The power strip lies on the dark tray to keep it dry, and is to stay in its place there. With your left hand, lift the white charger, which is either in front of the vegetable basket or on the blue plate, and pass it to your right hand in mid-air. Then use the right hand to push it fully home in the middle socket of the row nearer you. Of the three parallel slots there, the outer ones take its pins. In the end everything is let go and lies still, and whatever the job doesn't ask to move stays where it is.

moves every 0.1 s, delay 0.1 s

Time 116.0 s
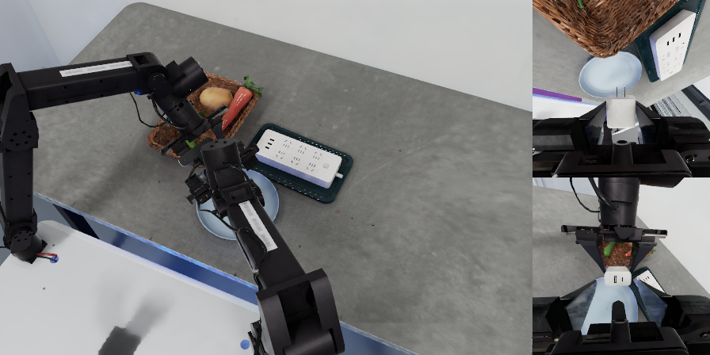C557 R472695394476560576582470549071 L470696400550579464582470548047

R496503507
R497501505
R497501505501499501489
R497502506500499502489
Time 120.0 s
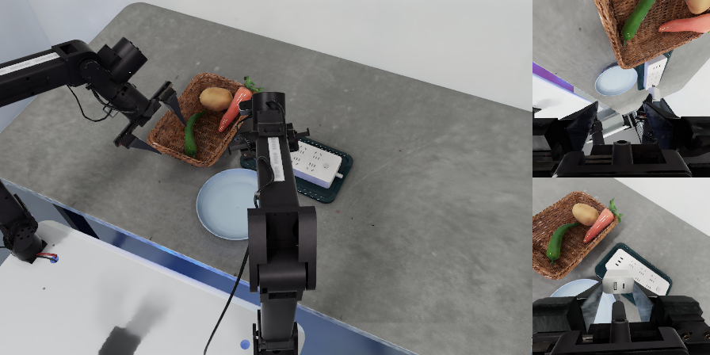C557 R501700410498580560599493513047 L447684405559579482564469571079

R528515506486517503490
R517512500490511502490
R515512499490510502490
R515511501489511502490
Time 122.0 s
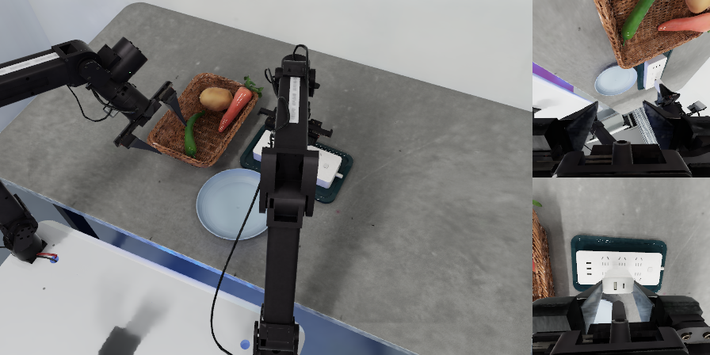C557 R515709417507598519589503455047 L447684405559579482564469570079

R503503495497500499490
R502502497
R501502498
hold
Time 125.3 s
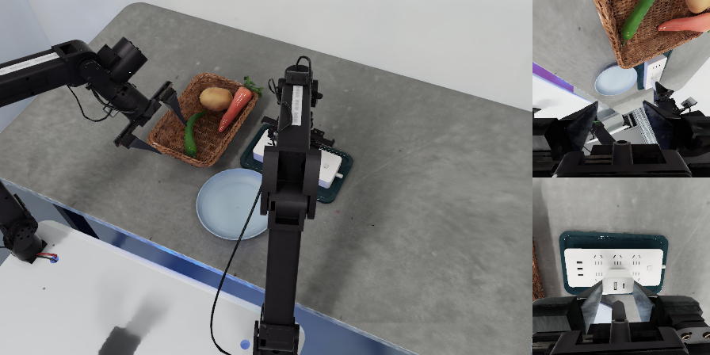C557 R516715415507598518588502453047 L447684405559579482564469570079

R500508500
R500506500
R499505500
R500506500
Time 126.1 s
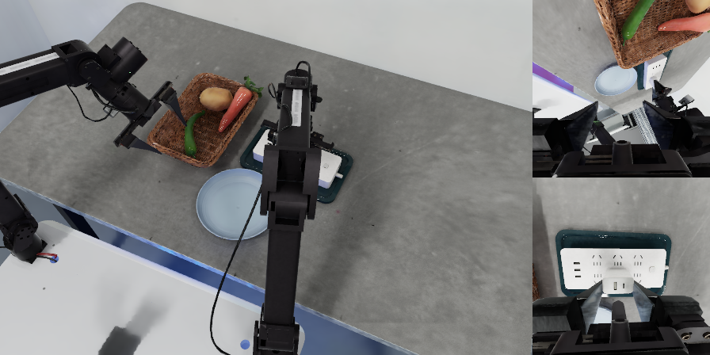C557 R516718415507598518588502453047 L447684405559579482564469570079

R500503501
R500503500
R500503500
R500503500
R500503501
R500503500
R500502500
R500502500
R499502500
R499502500
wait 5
R500502500500500500517
R500502500500500500517
R500501500500500500514
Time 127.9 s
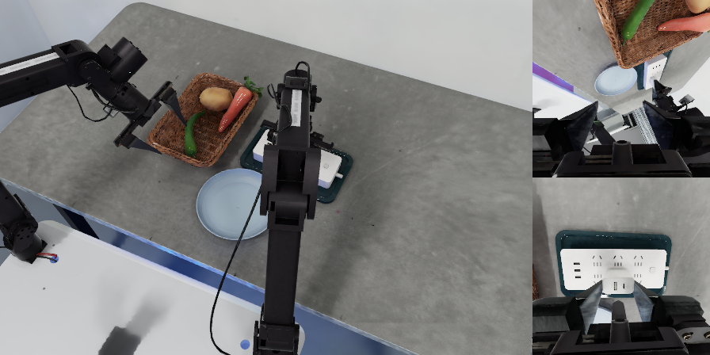C557 R516719415507598518588502453055 L447684405559579482564469570079

R501494499
R501493500
R501494499
R501497499
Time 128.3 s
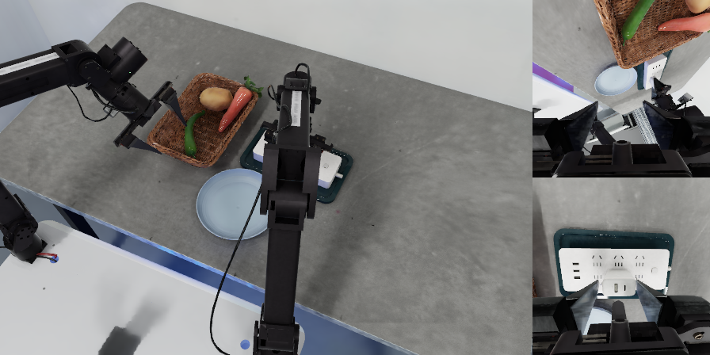C557 R516719415507598518588502453063 L447684405559579482564469570079

R500490499502500499525
R500482499503500498525
R500470498505500497514
R499463496505500497500
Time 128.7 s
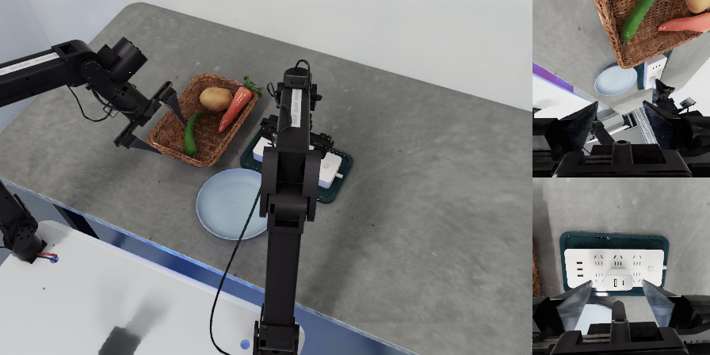C557 R516716415508598520588503453086 L447684405559579482564469570079

R498466494504500497500
R498472493504500497500
R498483494504500497500
R499489496504501497500
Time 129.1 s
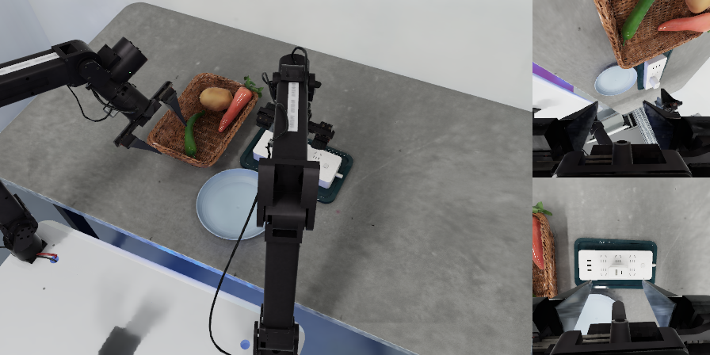C557 R515702413511596527589503454087 L447684405559579482564469570079

R500495499503501498500
R500498501
hold
hold
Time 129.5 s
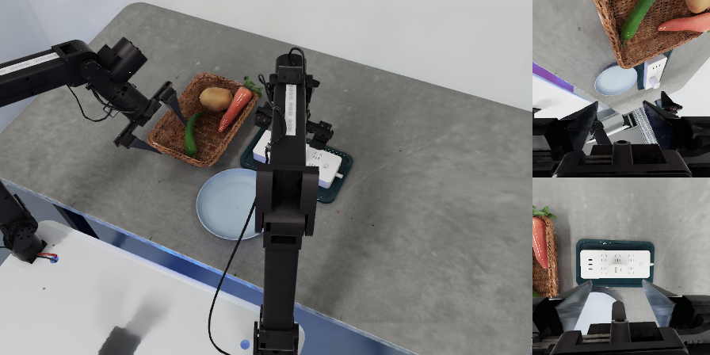C557 R515700412513595530588502453087 L447684405559579482564469570079

hold
hold
hold
hold
hold
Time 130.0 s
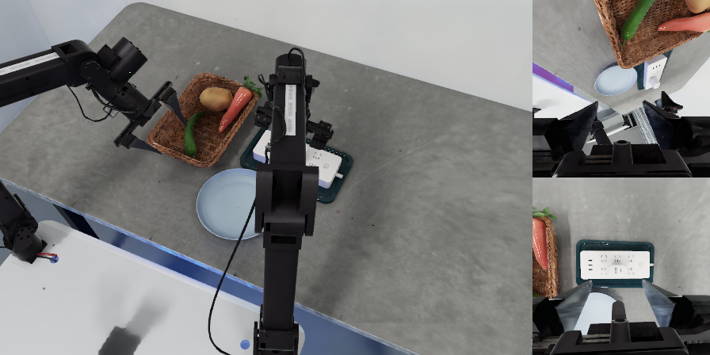C557 R515700412514594530588502453087 L447684405559579482564469570079

hold
hold
hold
hold
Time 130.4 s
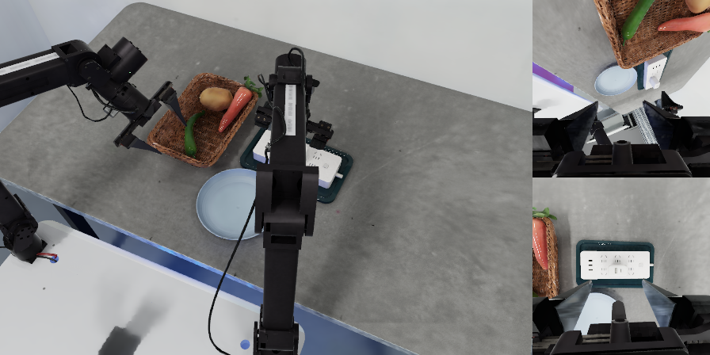C557 R515700412514594530588502453087 L447684405559579482564469570079

hold
hold
hold
hold
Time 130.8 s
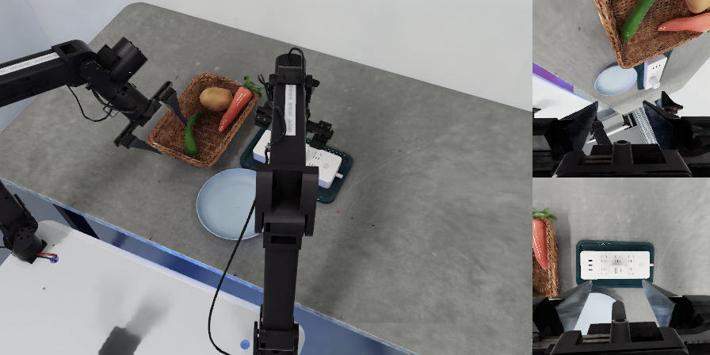C557 R515700412514594530588502453087 L447684405559579482564469570079

hold
hold
hold
hold
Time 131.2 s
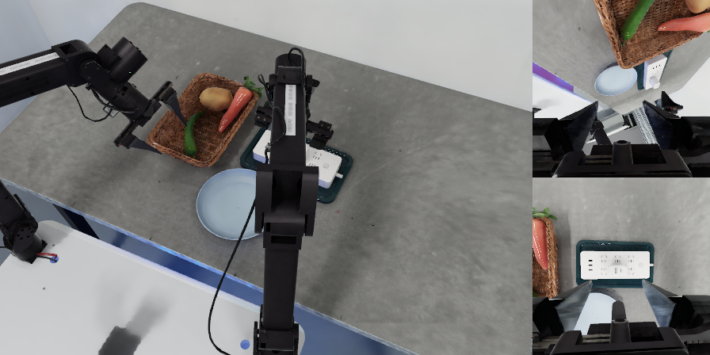C557 R515700412514594530588502453087 L447684405559579482564469570079

done
